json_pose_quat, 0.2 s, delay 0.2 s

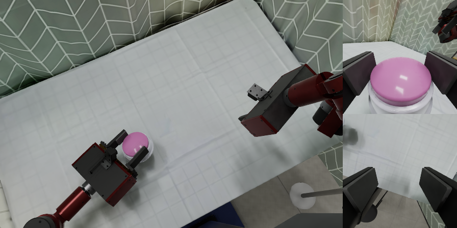R 320 -194 220, 24 9 -97, 34 -94 -1, 61. L 409 98 114, 35 -94 -5, -89 -35 30, 70. Camera 210 87 858, 29 -15 -95, -46 -89 0
{"right": {"position": [0.320, -0.194, 0.220], "rotation": [0.025, -0.977, -0.170, -0.127], "gripper": 0.061}, "left": {"position": [0.409, 0.098, 0.114], "rotation": [0.475, 0.652, -0.316, 0.499], "gripper": 0.070}}

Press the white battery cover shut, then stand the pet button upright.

{"right": {"rotation": [0.025, -0.977, -0.170, -0.128]}, "left": {"position": [0.412, 0.115, 0.113], "rotation": [0.397, 0.626, -0.374, 0.557], "gripper": 0.030}}
